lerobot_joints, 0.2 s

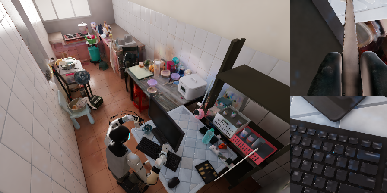R joints -7 -48 -29 -25 45 66 30, 278 -236 143, 72 36 -59, 36 -92 -12, 79. L joints -70 54 -36 4 38 -15 -69, 396 95 188, 63 -24 -74, -39 72 -57, 13. Camera -290 -469 1364, 58 44 -68, 61 -79 0
{"right_j1.pos": -6.8, "right_j2.pos": -48.0, "right_j3.pos": -29.4, "right_j4.pos": -25.0, "right_j5.pos": 45.3, "right_j6.pos": 66.3, "right_j7.pos": 30.3, "right_grip.pos": 96, "left_j1.pos": -70.3, "left_j2.pos": 53.7, "left_j3.pos": -36.0, "left_j4.pos": 4.2, "left_j5.pos": 38.4, "left_j6.pos": -14.8, "left_j7.pos": -69.1, "left_grip.pos": 16}

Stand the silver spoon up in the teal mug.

{"right_j1.pos": -6.8, "right_j2.pos": -48.0, "right_j3.pos": -29.4, "right_j4.pos": -25.0, "right_j5.pos": 45.3, "right_j6.pos": 66.3, "right_j7.pos": 30.3, "right_grip.pos": 97, "left_j1.pos": -72.0, "left_j2.pos": 49.2, "left_j3.pos": -41.3, "left_j4.pos": 5.4, "left_j5.pos": 44.4, "left_j6.pos": -13.0, "left_j7.pos": -71.7, "left_grip.pos": 0}
